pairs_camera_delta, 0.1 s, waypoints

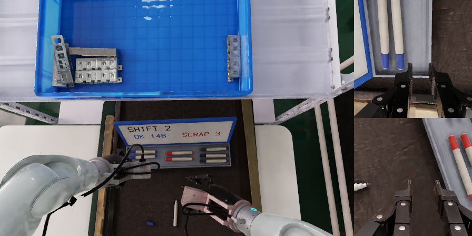R 31 213 723, -51 -7 86, 26 -96 8, 23. L -159 163 752, 13 12 98, 2 99 -13, 18. Camera 871, -5 -22 -97

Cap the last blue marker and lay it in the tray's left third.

R: position x=-3 y=+20 z=+1 rotation rx=-5.5 ry=+2.2 rz=+1.4 grip=+1 | L: position x=+4 y=+26 z=-3 rotation rx=-1.9 ry=+2.7 rz=+0.5 grip=-1
